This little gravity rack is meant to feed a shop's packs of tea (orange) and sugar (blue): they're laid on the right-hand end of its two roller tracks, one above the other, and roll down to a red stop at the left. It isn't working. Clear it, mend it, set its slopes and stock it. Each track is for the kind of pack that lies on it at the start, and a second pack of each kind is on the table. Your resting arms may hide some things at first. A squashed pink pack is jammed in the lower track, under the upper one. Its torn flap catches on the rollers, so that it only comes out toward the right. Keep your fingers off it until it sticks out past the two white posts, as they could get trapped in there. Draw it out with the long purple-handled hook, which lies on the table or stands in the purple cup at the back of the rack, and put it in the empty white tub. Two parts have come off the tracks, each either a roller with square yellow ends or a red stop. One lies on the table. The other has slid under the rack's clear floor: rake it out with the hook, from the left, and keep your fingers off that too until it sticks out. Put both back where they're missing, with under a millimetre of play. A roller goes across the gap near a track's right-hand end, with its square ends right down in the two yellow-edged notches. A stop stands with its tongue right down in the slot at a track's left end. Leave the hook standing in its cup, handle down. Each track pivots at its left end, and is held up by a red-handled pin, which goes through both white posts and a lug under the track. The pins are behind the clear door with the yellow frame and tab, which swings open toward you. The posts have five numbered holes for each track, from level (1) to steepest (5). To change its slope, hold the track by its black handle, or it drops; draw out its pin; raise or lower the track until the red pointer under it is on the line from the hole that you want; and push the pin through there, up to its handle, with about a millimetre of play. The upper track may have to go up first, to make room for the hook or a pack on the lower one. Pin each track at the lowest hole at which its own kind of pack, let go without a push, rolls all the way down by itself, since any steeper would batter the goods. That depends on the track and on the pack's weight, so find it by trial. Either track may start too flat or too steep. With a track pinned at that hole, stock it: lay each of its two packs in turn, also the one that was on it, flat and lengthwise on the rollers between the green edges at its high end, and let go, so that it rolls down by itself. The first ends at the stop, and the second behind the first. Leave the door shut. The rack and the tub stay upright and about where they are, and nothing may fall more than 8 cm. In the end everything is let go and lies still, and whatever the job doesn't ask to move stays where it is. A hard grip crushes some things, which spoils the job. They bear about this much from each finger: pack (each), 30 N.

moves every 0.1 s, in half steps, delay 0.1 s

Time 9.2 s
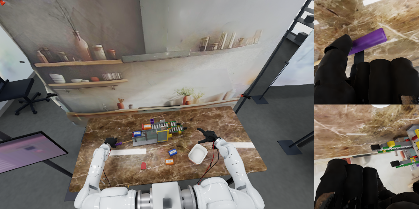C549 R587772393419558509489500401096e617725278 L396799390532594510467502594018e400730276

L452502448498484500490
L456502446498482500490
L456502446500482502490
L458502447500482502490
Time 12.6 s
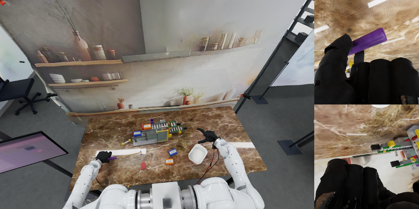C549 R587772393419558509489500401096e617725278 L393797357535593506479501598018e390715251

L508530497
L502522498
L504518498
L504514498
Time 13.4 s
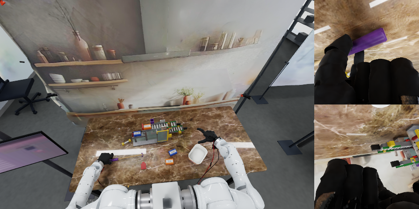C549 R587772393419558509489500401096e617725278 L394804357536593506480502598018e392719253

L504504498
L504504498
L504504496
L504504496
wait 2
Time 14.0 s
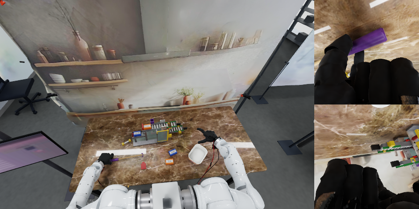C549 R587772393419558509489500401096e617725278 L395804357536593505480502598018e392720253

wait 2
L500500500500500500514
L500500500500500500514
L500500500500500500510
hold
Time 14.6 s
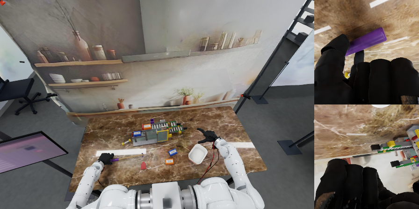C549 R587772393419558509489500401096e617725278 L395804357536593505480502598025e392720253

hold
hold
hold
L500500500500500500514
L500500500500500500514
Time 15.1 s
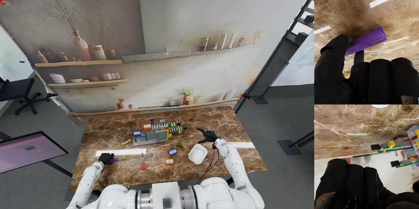C549 R587772393419558509489500401096e617725278 L395804357536593505480502598029e392720253

L500500500500500500506
hold
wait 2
L500482500
L500466500
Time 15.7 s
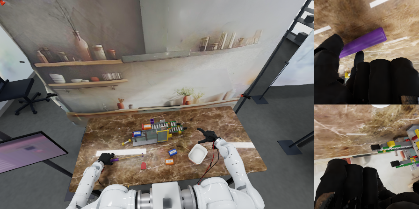C549 R587772393419558509489500401096e617725278 L395804357536593505480502598037e392719253

L504454504499500516500
L512454505496502532500
L536462507492504550500
L546472508489504565500
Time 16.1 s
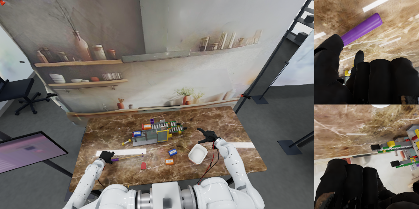C549 R587772393419558509489500401096e617725278 L396796357519598503479502598037e389714252

L564476509489506567500
L563476515489504565500
L551488516492504548500
L539498515498504532500
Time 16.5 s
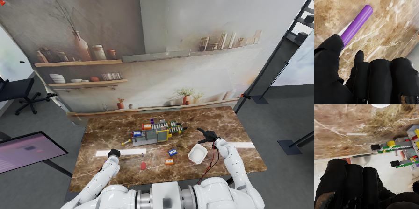C549 R587772393419558509489500401096e617725278 L404793358470595493480501598038e390718257

L513510507499500516500
L506520502
L494512502
L498504500
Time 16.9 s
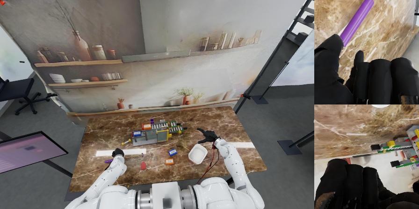C549 R587772393419558509489500401096e617725278 L408795359460592492481500598038e393723261

hold
hold
L496510502500502500500
L496522504
L492532501
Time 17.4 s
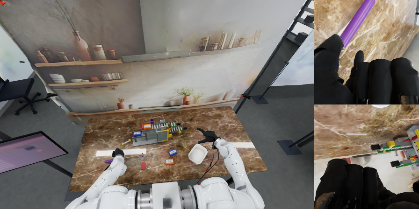C549 R587772393419558509489500401096e617725278 L408796359461592493482500598038e394724261

L494534500
L494534498500500502491
L494534498500500502491
L496522500498500500467
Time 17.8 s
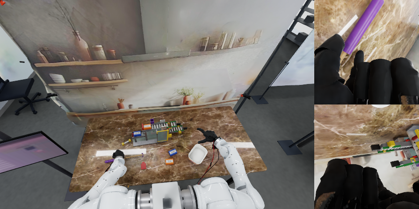C549 R587772393419558509489500401096e617725278 L407803359460591493483499598033e396726261

L496508500498500500471
L498502502500500500486
L498502500500500500486
L498502500500500500486
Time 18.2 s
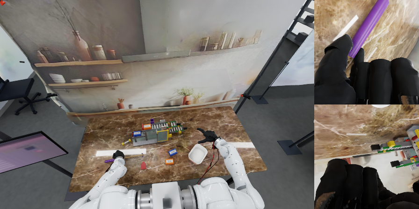C549 R587772393419558509489500401096e617725278 L406805359460591493483500598018e396727261

hold
R471488492504488494495 L498486500
R443476484509478487495 L498470500
R408462473516468481491 L512452503506508500490
R386456467518462477492 L524448504510518501490
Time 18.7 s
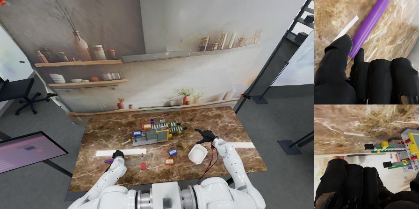C549 R580769391423564503500505400089e618724277 L407801359460591493483500599018e395725261

R376452464520458475489 L544458499516532501490
R378450465520456475493 L556466498522540504490
R378448465518456475490 L563474493522544502490
R378448465520458475492 L563476491522544502490
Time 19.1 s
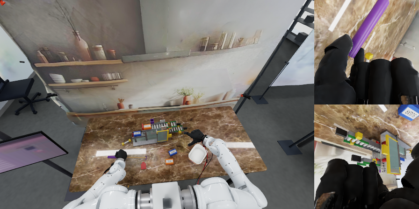C549 R557760384437577492531515406073e619722280 L416793360460591515507487599018e391719257

R376448464520458477490 L561476493522544504490
R377448462520456477492 L563478493522544502490
R376446464520456475489 L563476495522544502490
R376446464520458475493 L561476495522542504490
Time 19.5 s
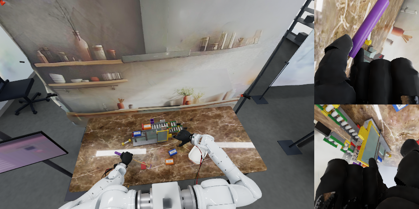C549 R533751377456589486560518422057e616724290 L430788359469585542538471588018e388714256

R376444464522456478490 L558476497522542504490
R376444464522456478492 L558476497522542504490
R407468479515468483495 L558474498522542504490
R439492487511480491500 L558474500522544502490
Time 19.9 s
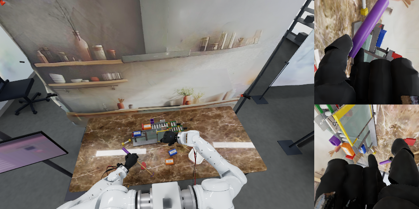C549 R510742370475596489582514445043e607727305 L443783358484576563564459566018e387712256

R476514498504492494500 L558472502520544504490
R490520501e503492508 L558472504517544507490
R498514504e510486507 L562470505513544511490
R502506502 L562470505509544513490
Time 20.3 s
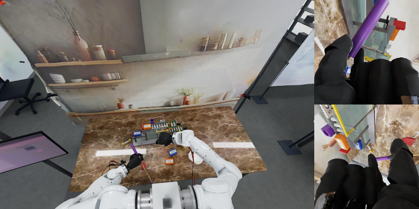C549 R504743369479597490586513450042e603727310 L456778357504567574582456536018e388714259

L564466505509546513490
L564464507509546513490
L562466509509546513490
L562466509511546513490
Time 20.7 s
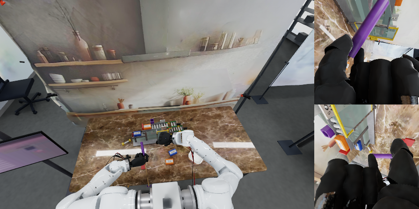C549 R505744370480597490586513450042e604726310 L469773357523566572593464503018e389716266

Re510488507 L564464509511546513490
Re510486507 L565464509509546513490
L565464511511546513490
L565464511511546513490
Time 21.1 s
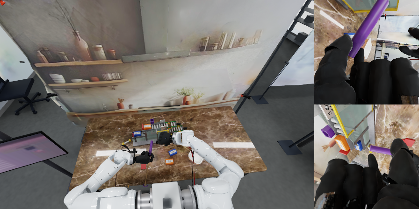C549 R505744370480597491586513450042e605725311 L482768356540565564591474469018e392721276

L556468508509540511490
L547470510507532509490
L534480507506522506490
L526484506504516504490
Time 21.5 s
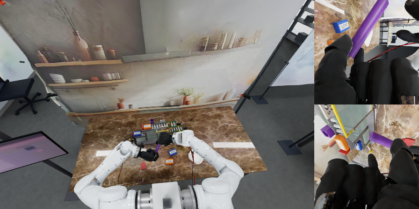C549 R505744370479597490586513450042e605725311 L492763357551566555581483445018e398724289

L512494503502508502490
Re506492504 L504496502
Re506492504 L500498500
hold
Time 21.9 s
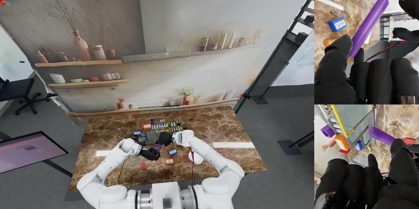C549 R505744370479597490586513450042e605724311 L495762358553566553579484440018e400724293

hold
hold
R496504500496502494500
R492508501493504489500
R490514503493502489500
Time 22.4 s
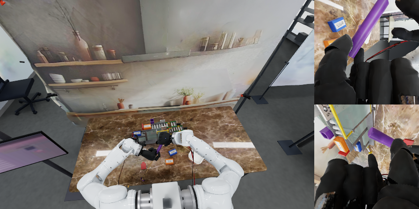C549 R505744370481598489586511450042e605724312 L495762357553566553579484440018e400724293

R494520506493502489500
R498532506496502494500
R500540506
R502540502498500500490
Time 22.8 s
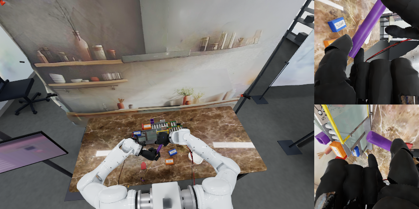C549 R503749371487598486585504447042e601725315 L495762357553566553579484440018e400724293

R502532500498498498490
R502518500500498498466
R500508500500500500470
R500504500500500500484
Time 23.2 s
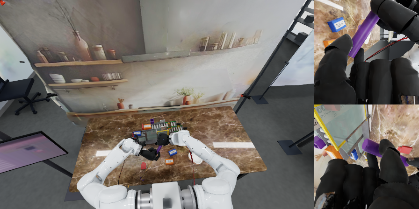C549 R504754371487598485585503448019e601726314 L495761357554566553579484440018e400724293

R502504500500500500484
R502504500500500500484
hold
hold
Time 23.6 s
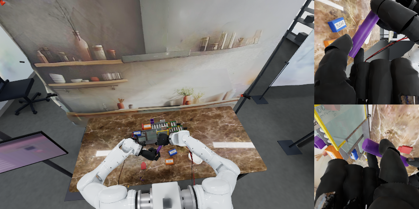C549 R503754372487598485585504448019e601726313 L495762357553566553579484440018e400724293

hold
L500500500500500500527
L500500500500500500527
L500500500500500500517
R498496500
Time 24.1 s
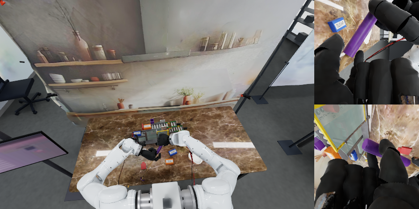C549 R504755371488598485585503448019e602726313 L495761357553566553579484440036e400724293

R498496500
R498496500
R498496500
R498496502 L489494487
L476486474
L469484463
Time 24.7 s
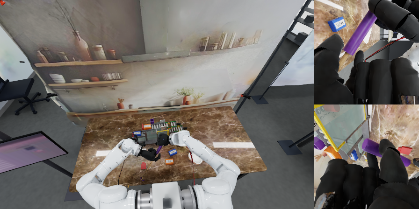C549 R504755371487598485585503448019e602726313 L493760356553566553579484440037e398723291

L469484461
R529500510500506502490 L476488468
R560500523500514506490 L482492479e477472486
R598502536501522510490 L472500496489488491500e479476480
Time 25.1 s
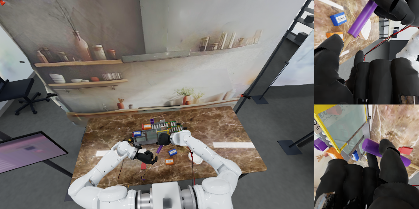C549 R505754372486598485585504447019e603725313 L488758350553566553579484440037e393719286

R617502541501524514490 L457508509479474484500
R629504546501528512490 L436520521468458477500
R629504546501528512490 L422522526458450473500
R627504544501528512490 L416528526456448473500
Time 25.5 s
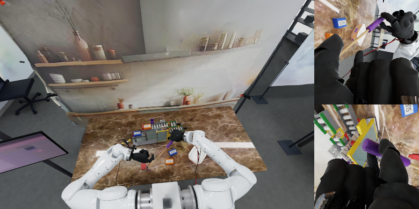C549 R530754381474596490573513432019e617718301 L479757353552567553585463464037e389714279

R629506546501528512490 L416528526456446471500
R629506546501528512490 L418528524456446471500
R631506544501528512490 L418528524456448471500
R629504544501528512490 L420526524456448471500
